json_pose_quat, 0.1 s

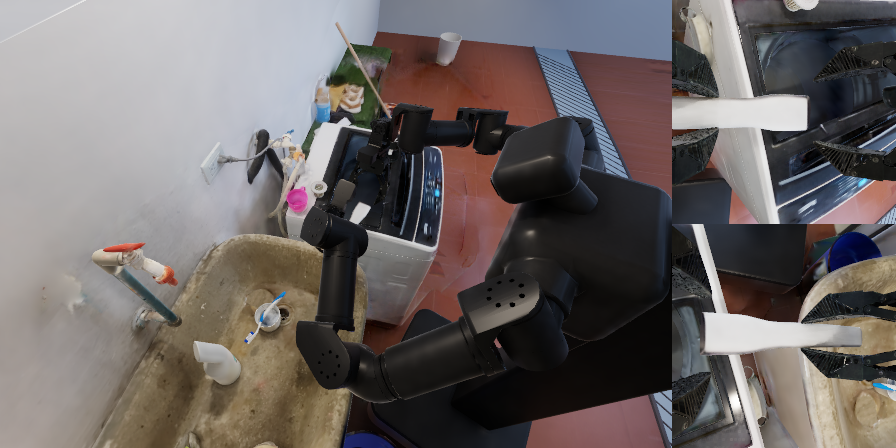R 454 -120 222, -3 39 -92, 100 9 0, 71. L 442 -2 204, 6 -61 -79, -100 -9 -1, 31. Camera 145 520 1018, 33 -51 -79, -83 -55 0
{"right": {"position": [0.454, -0.120, 0.222], "rotation": [0.147, -0.662, -0.722, -0.135], "gripper": 0.071}, "left": {"position": [0.442, -0.002, 0.204], "rotation": [0.213, 0.697, -0.642, 0.240], "gripper": 0.031}}

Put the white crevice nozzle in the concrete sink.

{"right": {"position": [0.471, -0.138, 0.246], "rotation": [0.148, -0.681, -0.695, -0.178], "gripper": 0.072}, "left": {"position": [0.437, 0.052, 0.205], "rotation": [0.209, 0.707, -0.630, 0.244], "gripper": 0.000}}
